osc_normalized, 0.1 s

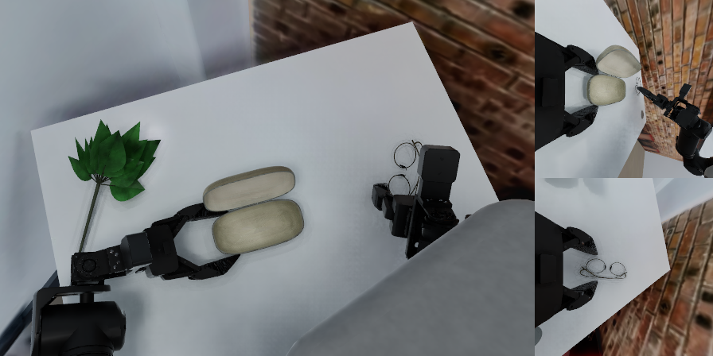R 299 -240 24, 50 -29 -81, -42 -91 7, 64. L 316 85 12, 0 -93 -37, -99 5 -11, 72. Camera 160 70 840, 28 -9 -96, -31 -95 0

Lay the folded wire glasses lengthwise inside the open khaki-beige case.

[0.002, 0.000, -0.023, 0.000, 0.000, 0.000, -0.39, 0.000, 0.000, 0.000, 0.000, 0.000, 0.000, -0.18]
